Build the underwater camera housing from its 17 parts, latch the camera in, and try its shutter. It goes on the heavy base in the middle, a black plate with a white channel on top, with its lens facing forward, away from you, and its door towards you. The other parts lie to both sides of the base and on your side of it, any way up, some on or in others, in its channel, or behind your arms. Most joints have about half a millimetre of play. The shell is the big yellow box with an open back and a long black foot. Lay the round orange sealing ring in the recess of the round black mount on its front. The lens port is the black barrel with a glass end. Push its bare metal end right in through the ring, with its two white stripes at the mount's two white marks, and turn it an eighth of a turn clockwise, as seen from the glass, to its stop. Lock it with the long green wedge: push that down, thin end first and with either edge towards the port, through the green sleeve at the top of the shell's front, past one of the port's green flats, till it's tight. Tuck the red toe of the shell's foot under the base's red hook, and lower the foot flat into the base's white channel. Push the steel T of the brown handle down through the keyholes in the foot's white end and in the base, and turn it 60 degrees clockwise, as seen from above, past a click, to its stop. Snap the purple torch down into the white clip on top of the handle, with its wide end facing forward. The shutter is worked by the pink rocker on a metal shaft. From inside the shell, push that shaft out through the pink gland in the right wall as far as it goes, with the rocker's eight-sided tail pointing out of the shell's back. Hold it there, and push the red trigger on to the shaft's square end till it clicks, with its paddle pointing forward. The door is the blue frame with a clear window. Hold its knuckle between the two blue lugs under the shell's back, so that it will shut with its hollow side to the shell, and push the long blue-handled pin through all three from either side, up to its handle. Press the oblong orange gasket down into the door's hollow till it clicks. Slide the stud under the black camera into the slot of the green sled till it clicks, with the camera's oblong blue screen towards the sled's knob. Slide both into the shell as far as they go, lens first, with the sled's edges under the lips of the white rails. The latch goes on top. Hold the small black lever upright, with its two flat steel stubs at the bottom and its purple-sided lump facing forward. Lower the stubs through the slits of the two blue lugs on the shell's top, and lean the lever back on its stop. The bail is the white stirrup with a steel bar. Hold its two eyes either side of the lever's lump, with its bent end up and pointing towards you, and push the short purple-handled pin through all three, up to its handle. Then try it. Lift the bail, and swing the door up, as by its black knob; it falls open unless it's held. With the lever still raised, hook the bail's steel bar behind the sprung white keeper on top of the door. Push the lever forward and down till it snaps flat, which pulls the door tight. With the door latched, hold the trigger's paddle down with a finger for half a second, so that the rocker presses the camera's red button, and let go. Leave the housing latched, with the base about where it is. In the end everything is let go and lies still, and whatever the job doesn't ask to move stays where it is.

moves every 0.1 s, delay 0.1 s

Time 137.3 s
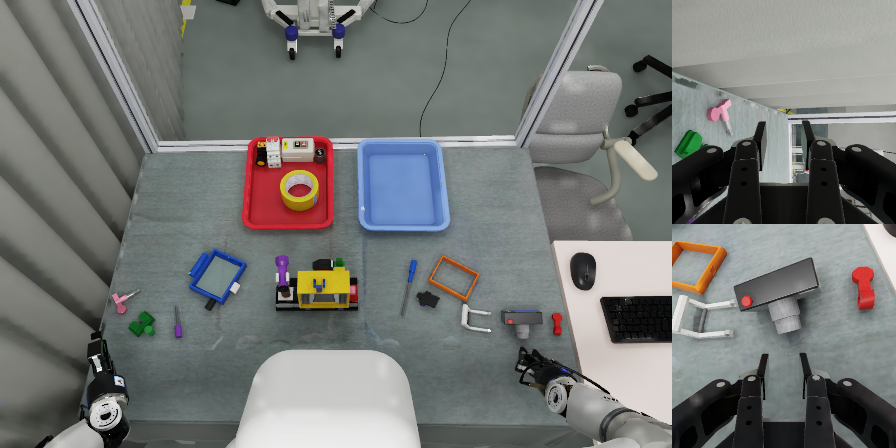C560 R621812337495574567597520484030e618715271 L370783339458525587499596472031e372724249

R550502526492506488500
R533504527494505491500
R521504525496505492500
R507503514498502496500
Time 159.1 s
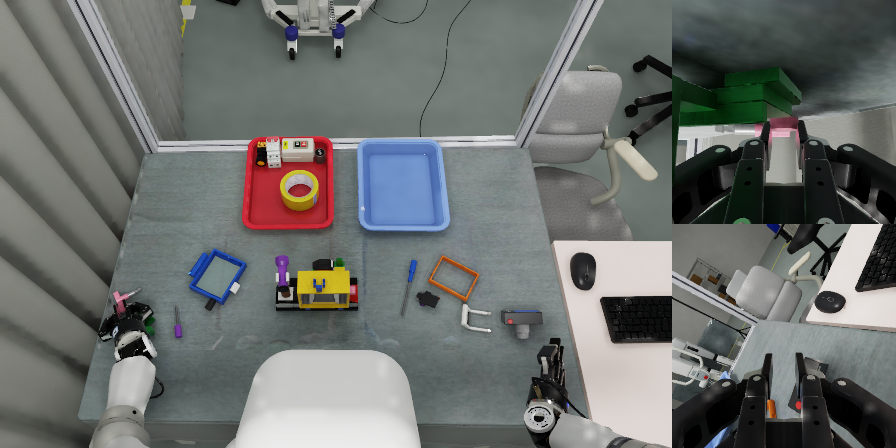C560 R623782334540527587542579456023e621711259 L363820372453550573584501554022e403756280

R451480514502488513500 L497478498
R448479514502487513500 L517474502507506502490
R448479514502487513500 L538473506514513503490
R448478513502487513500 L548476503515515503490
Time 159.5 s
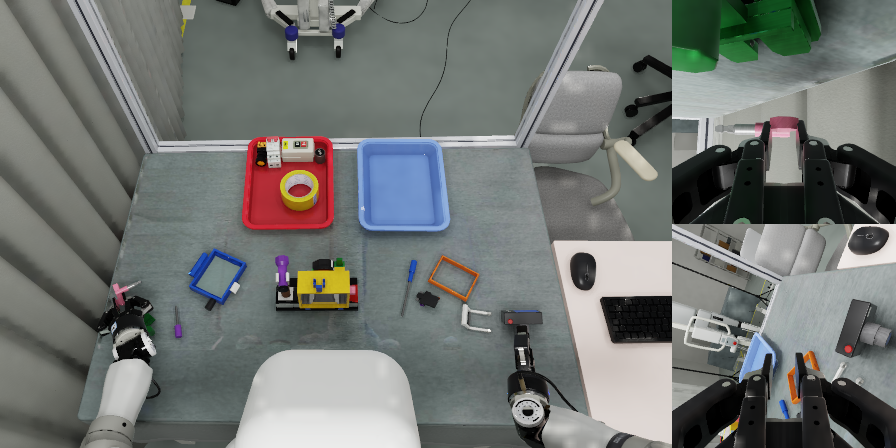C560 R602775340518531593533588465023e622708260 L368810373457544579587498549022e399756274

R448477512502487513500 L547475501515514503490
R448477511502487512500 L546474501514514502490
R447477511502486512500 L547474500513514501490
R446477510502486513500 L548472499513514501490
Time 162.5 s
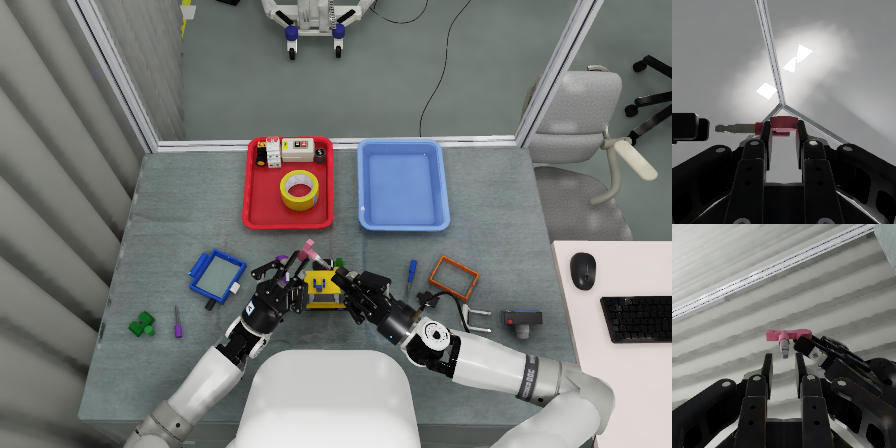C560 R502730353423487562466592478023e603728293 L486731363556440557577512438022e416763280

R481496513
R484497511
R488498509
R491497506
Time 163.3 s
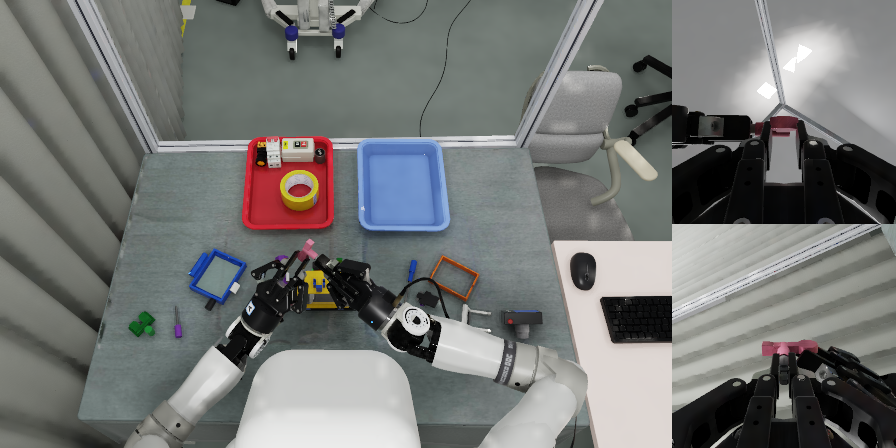C560 R494728359423485562465591479010e595730300 L486731363556440557577512438022e416763280

R500500500499500500490
R500500500499500500490
hold
hold
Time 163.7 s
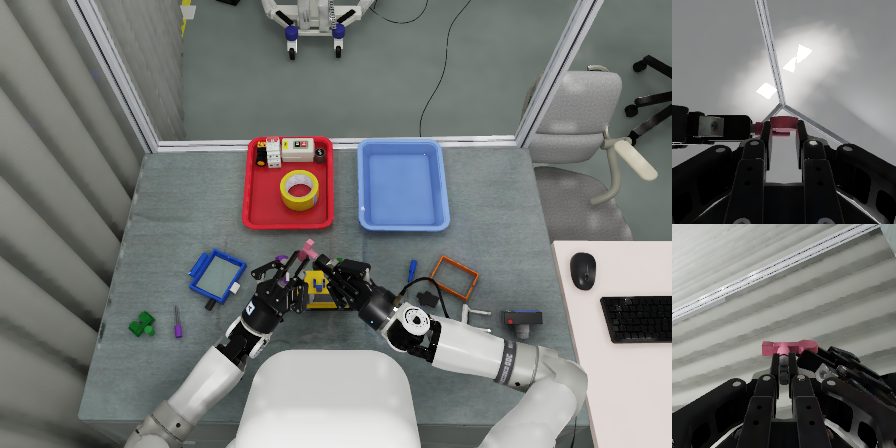C560 R494728360423486562465591478010e595730300 L486731363556440557577512438022e416763280

hold
hold
L500500500500500500514
L500500500500500500510
L500500500500500500508
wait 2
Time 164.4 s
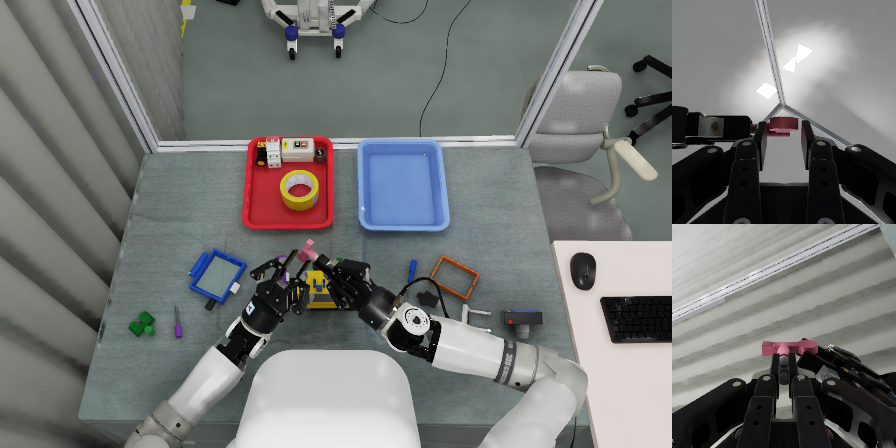C560 R494728359423486562465591478010e595730300 L486731363556440557577512438031e416763280

hold
L496504496
L492509492
L487516486
L483520483
L489515490
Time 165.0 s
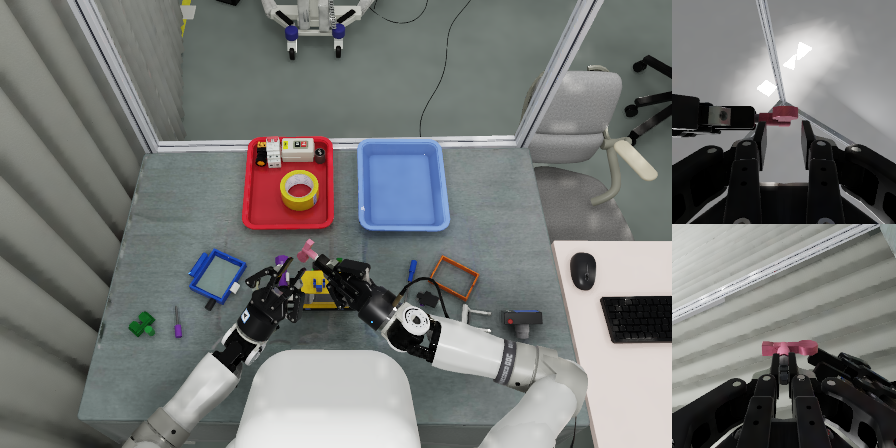C560 R494728359423486562465591478010e595730300 L482735359555439557577512438031e414763277

L496506497
hold
hold
L499502500
L499502500
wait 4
L489500498
L478500496
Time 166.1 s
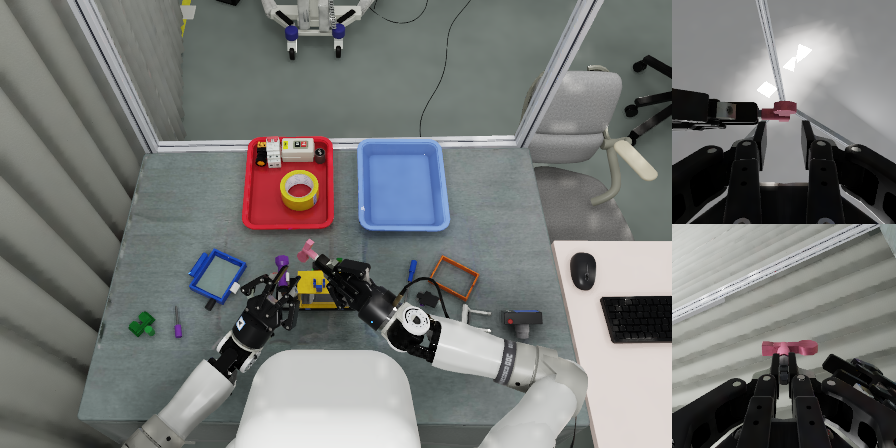C560 R494728359423486562465591478010e595730300 L480737357556440557577512438031e411763273

L466500494
L460501492
R496508498493499505490 L457502492
R492516497485497510490 L458501491
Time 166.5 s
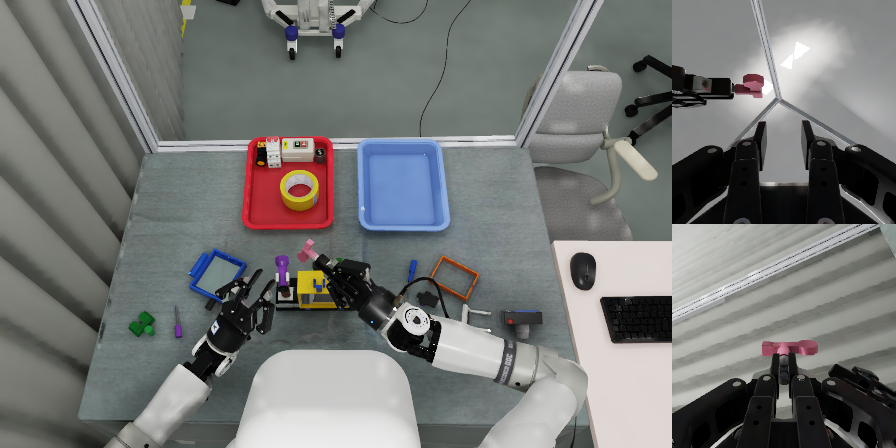C560 R494728359423486562464590476010e595731299 L465737355555440557577512438031e403759269

R487525494477495515490 L467501493
R486529493472495518490 L475501495
R485532491471495520490 L491504497508501509494
R486532491472495521490 L504508498517501518494
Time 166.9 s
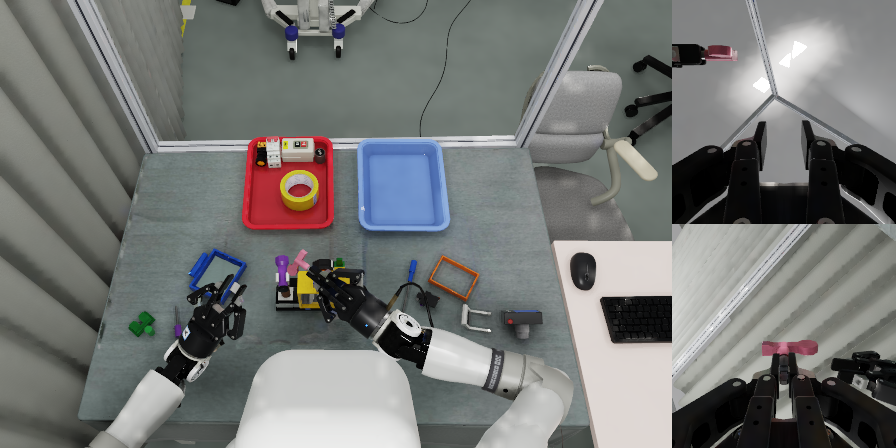C560 R489738357422489561448566446010e591738297 L453738353557440555577516438031e395755266

R487533491472495521490 L509508501520501521500
R487532491472495521490 L508507502520502520500
R490526493478497517490 L507507502520503520500
R493520494484498513490 L507507502521503520500
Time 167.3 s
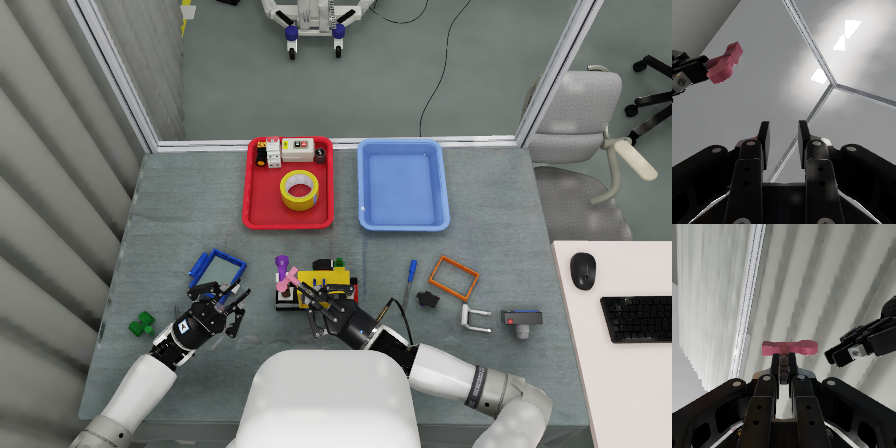C560 R484750354421488560439521424010e585748292 L456742352576446537564555446026e394752273

R496510496492499507490 L507507502521504519500
R498504498 L507508503521505519500
L507508504521505519500
L507507504521506519500
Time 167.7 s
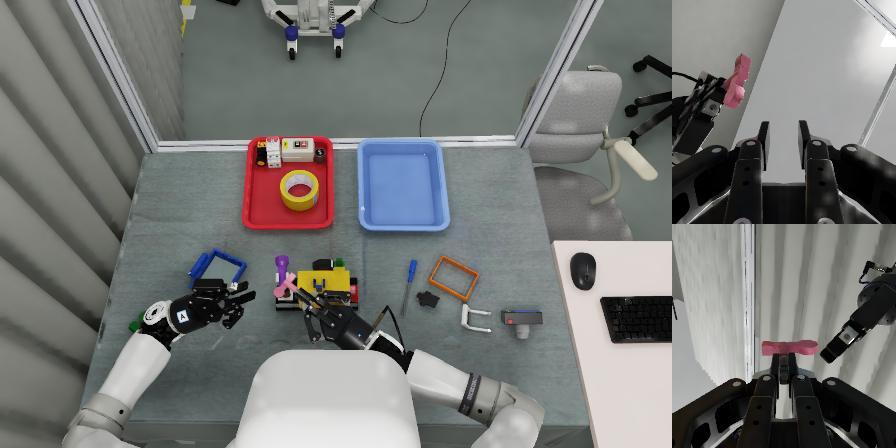C560 R482754353421487560439508422010e583752290 L459747352591462516541585466026e395748282

L506508504521507519500
L506508504521507518500
L506508505521508517500
L506509505521509517500
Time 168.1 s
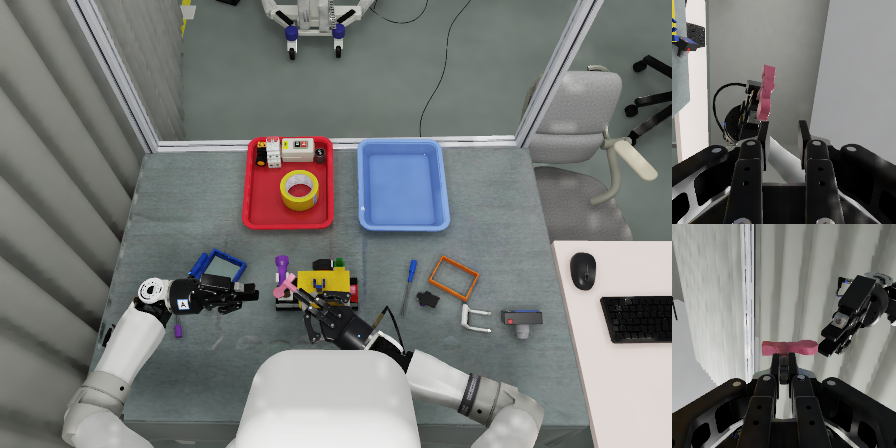C560 R482754353421487560439508422010e582752290 L461751353599487498513599493026e395743291

L505506505517508514500
L505503504512506510500
L503501502506503505500
L502499500
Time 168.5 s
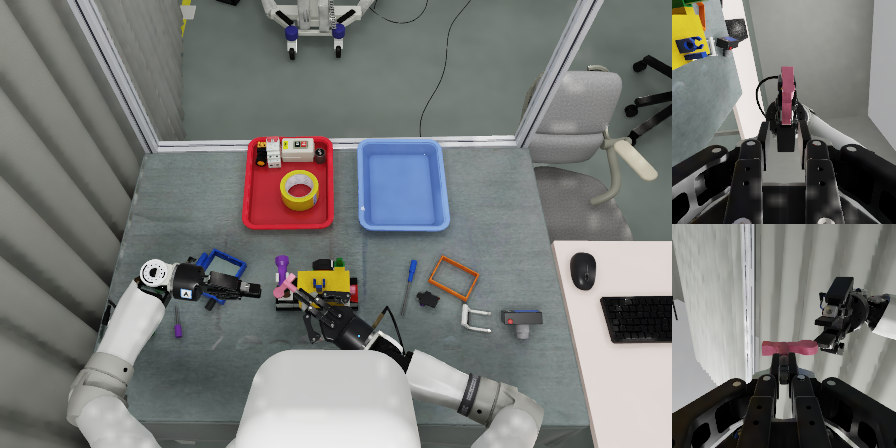C560 R482754353421487560438508422010e582752290 L463754354599507488495599514026e397740297

hold
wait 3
L513500499
L524500498501502500500
L525500496
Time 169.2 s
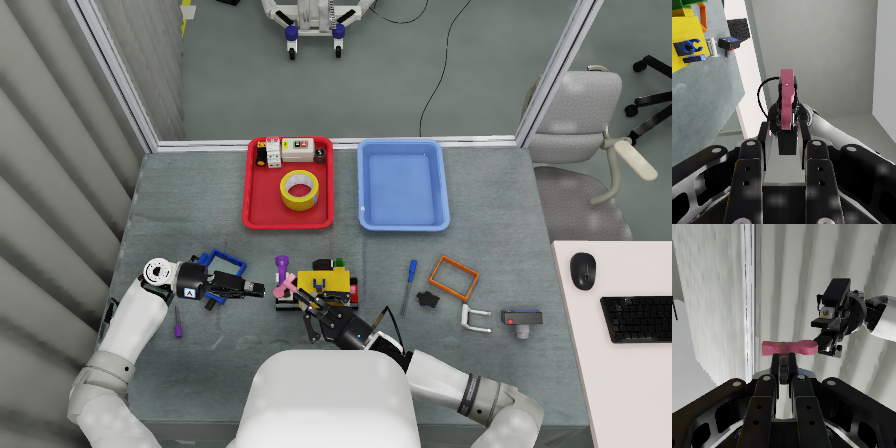C560 R482754353421487560438508422010e582752290 L466754354599508488494599516026e398740298

L521500497
L515501498
L511501498
L506501499499500500474
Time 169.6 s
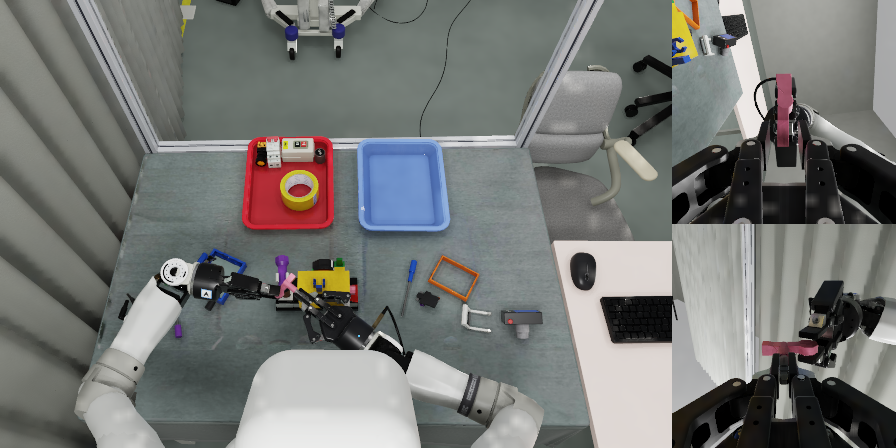C560 R482754353421487560438508422010e582752290 L473754353599508486494598517026e400741299

L502501499499500500474
L501501499500500500487
L501501499500500500491
L501501499500500500491
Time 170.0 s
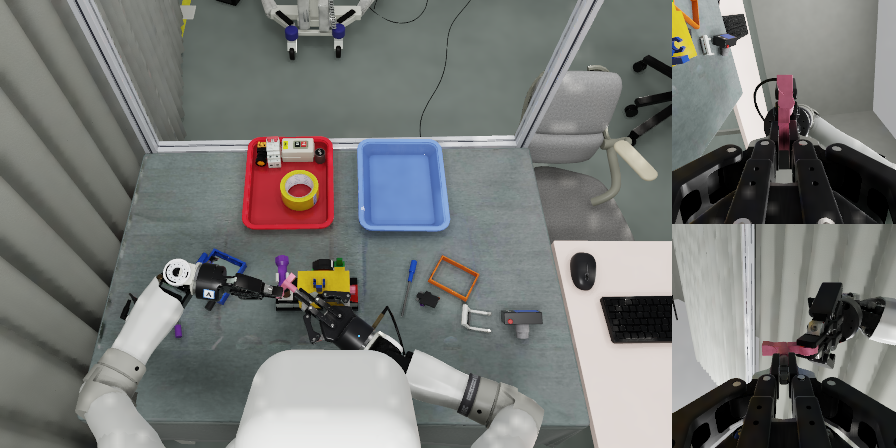C560 R482754353421487560438508422010e582752290 L474754353599508487494599516010e400741299

L501501499500500500491
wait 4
R500500500500499500514
R500500500500499500510
R500500500500500500507
hold
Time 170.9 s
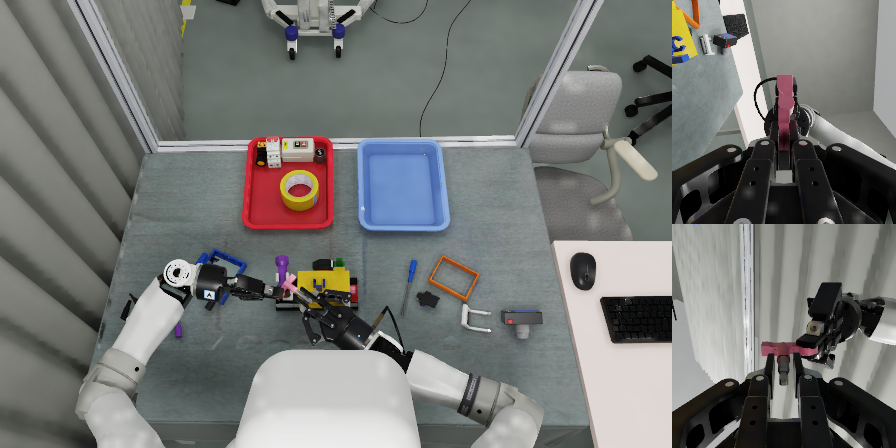C560 R482754353421487560439508421020e582752290 L474755353599508487494599516010e400741299

hold
hold
R506501496
R511501492
R519504486
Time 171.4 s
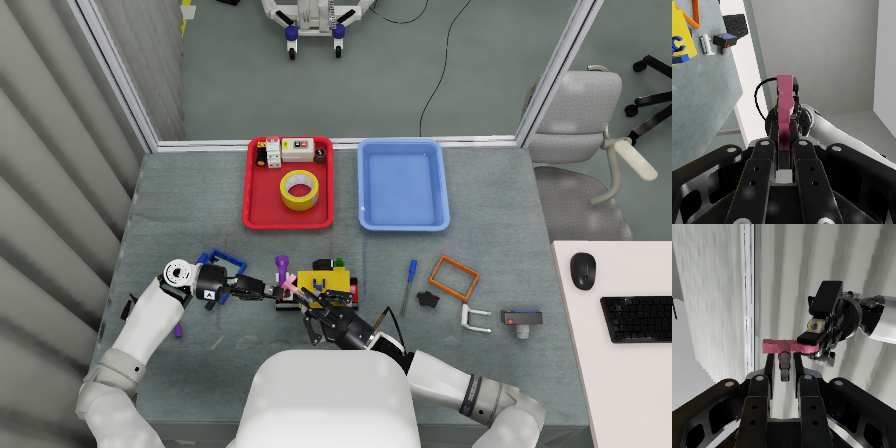C560 R483754352421487560439508421020e584751289 L474755353599508487494599516010e400741299

R524505482
R516506489
R505504497
hold
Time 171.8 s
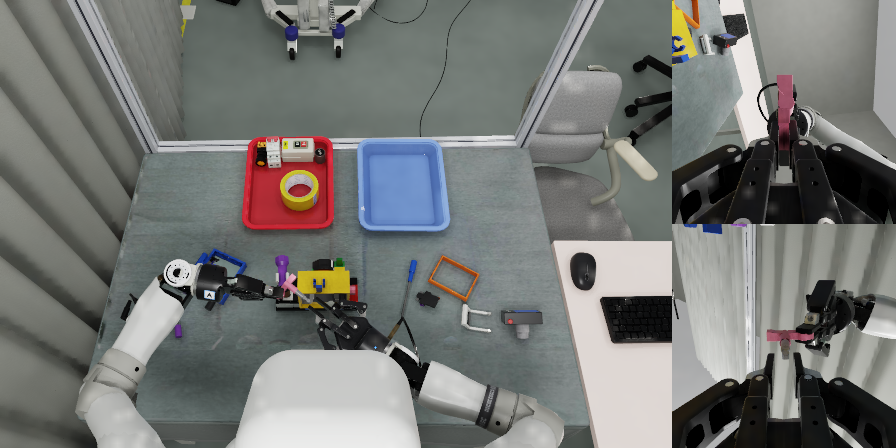C560 R490755347421487560439508421020e590750284 L475755353599508487494599516010e400741299

hold
R506514497498497493518
R512528494496493487518
R518542492493489480512
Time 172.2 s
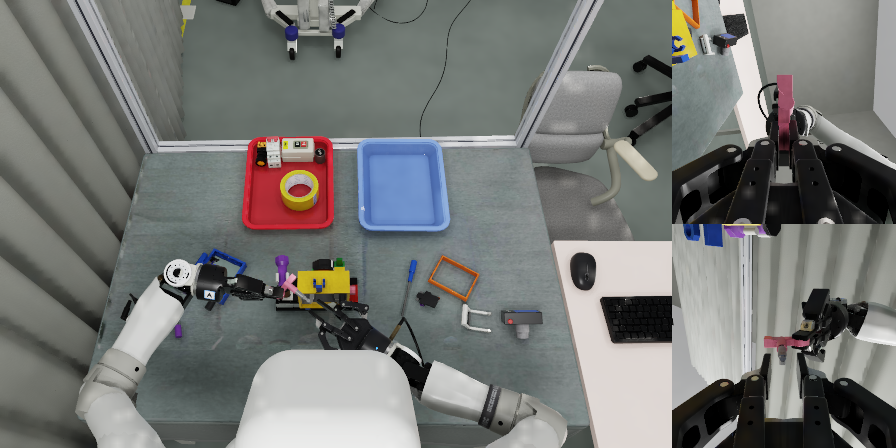C560 R491759346418493557442510419030e592748284 L475755353599508487494599516010e400741299

R519552490491487476500
R519554490491486474500
R518555490491486473500
R517553492490486474500
